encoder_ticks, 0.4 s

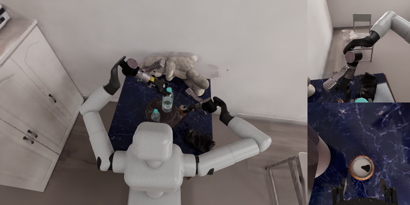R joints 115 68 -127 -106 87 39 9, 466 -229 155, 41 37 -83, 67 -74 0, 70. L joints -98 29 62 -82 -56 52 -69, 386 -66 480, -13 -83 -55, -99 16 0, 30. Camera -195 -17 1263, 54 3 -84, 5 -100 -1
3351,2820,598,836,3041,2491,2146,70,932,2379,2758,1119,1412,2636,1263,30

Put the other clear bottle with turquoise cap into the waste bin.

3351,2820,598,836,3041,2491,2146,71,956,2406,2835,1077,1381,2563,1343,0
